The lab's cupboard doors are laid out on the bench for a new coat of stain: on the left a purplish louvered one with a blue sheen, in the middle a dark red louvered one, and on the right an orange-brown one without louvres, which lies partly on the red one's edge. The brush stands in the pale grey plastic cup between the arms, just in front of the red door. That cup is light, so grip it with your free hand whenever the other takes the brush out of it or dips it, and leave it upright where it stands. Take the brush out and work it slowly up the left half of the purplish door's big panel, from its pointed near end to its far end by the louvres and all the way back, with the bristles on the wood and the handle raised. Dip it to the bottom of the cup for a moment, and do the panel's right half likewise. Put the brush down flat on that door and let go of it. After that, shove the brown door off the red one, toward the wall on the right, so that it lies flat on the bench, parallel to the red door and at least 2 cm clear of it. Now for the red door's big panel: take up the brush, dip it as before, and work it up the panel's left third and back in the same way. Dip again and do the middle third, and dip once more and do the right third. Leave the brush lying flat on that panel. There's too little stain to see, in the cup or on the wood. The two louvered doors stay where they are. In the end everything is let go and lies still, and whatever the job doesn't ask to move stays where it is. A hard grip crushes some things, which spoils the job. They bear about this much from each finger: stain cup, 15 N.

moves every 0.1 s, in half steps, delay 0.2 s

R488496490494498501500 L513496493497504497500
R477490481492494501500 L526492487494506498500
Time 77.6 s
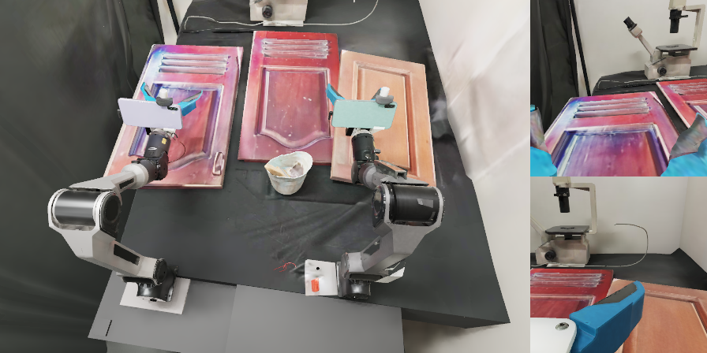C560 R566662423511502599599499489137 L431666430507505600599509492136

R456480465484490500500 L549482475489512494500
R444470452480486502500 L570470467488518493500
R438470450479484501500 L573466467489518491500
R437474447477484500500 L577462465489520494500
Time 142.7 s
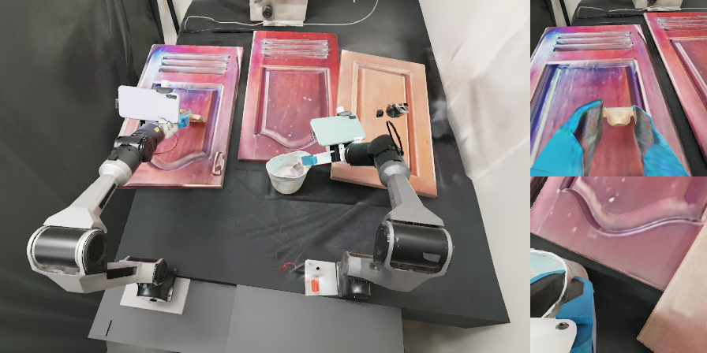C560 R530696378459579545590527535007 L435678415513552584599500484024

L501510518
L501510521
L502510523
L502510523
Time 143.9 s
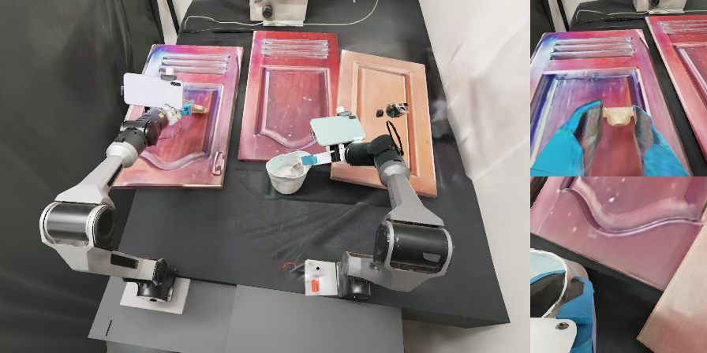C560 R530696378459579545590527535007 L436678426513552584599501484024

L501510521497500500490
L501510521
L501510514
L502510517
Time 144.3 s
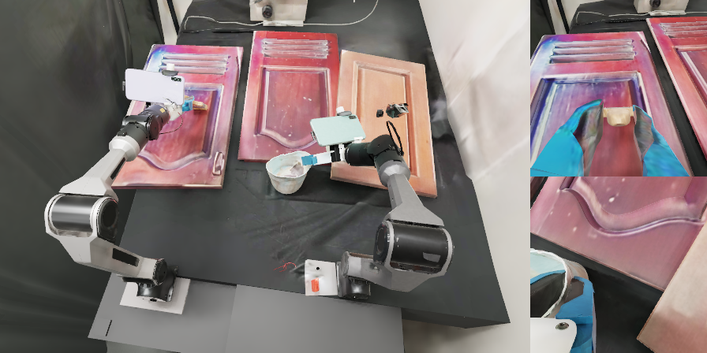C560 R530696378459579545590527535007 L436678430513552584599501484024

L503510518
L502508523
L502510523
L501508521
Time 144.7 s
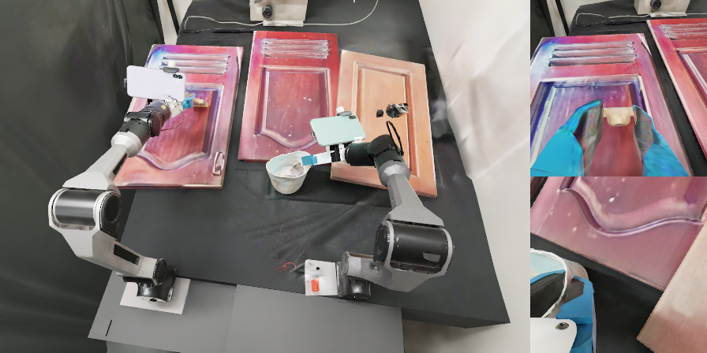C560 R530696378459579545590527535007 L437678433513552585599501484024

L501510521497500500490
L501510521
L504508521
L502508523498500499490
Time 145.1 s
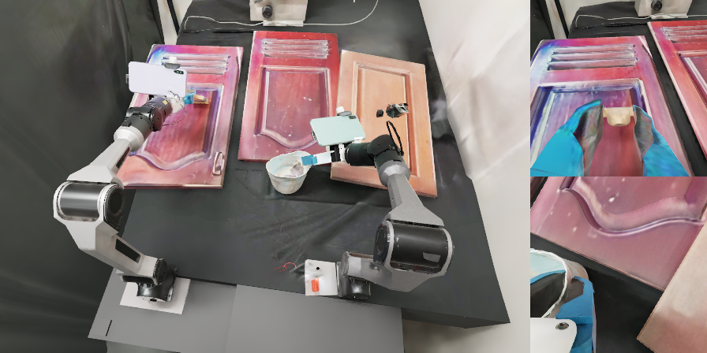C560 R530696378459579545590527535007 L437678437513552585599501484024

L502508523
L502508523
L501508524
L502508523
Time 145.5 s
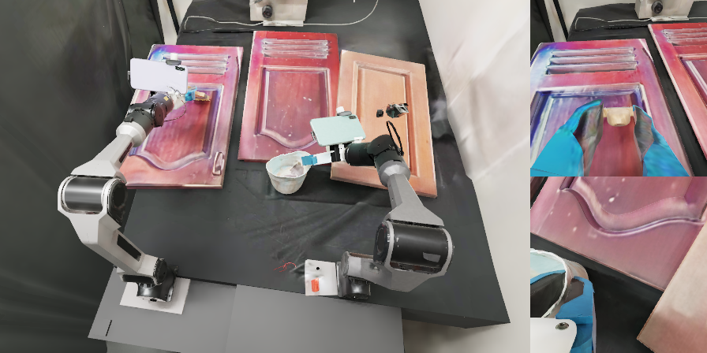C560 R530696378459579545590527535007 L437678441513551585599500484024

L504508521497498500490
L504508521
L504508521498500499490
L506508521
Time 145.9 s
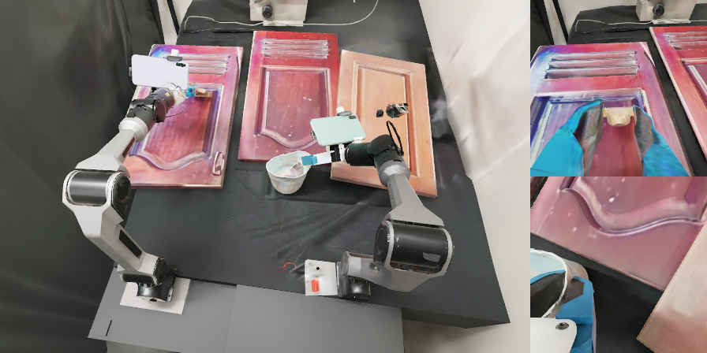C560 R530696378459579545590527535007 L437678445512550586599500486024

L508508522
L505508522
L502508523498500499490
L502508520
